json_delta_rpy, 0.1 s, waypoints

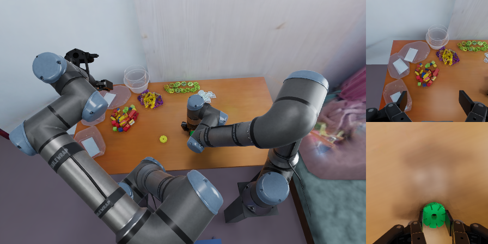R 370 -28 15, 0 0 -100, -34 -94 0, 39. L 372 361 442, 49 1 -87, 0 -100 -1, 87. Camera -177 48 1079, 51 -2 -86, -6 -100 -2

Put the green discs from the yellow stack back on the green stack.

{"right": {"position": {"x": 0.2, "y": 0.1, "z": -0.3}, "rotation": {"roll": 0.0, "pitch": 0.0, "yaw": 0.3}, "grip": 0.60}}
